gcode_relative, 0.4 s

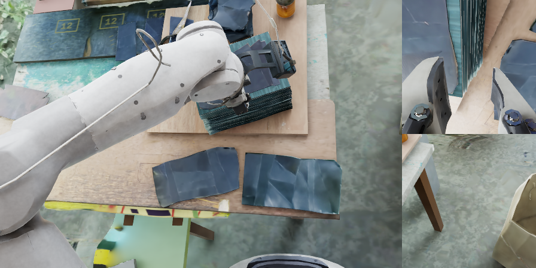R 456 -336 292, 93 27 -24, 28 -96 1, 126. L 479 115 189, 24 -6 -97, -92 -33 -20, 31. Camera 149 1 867, 33 26 -91, 8 -97 -25

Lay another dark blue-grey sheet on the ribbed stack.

T2 G91 G1 X-8.1 Y-2.4 Z3.6 A0.0 B0.0 C0.0 S32.0
